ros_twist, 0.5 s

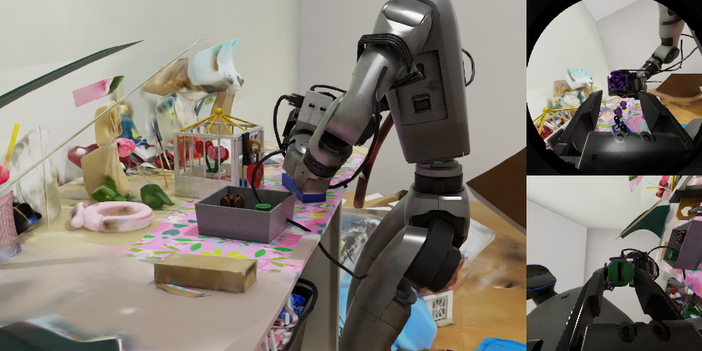R 179 -60 187, 31 87 38, 14 35 -93, 37. L 171 1 176, 6 -95 31, -94 -16 -30, 52. Camera -66 1226 368, 26 -94 -24, -96 -26 0

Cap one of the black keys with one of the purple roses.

right_twist: {linear: {x: -0.007, y: 0.008, z: -0.002}, angular: {x: 0.05, y: -0.02, z: -0.06}}
right_gripper: {position: 0.030}
left_twist: {linear: {x: 0.000, y: 0.000, z: 0.000}, angular: {x: 0.00, y: 0.00, z: 0.00}}
left_gripper: {position: 0.053}
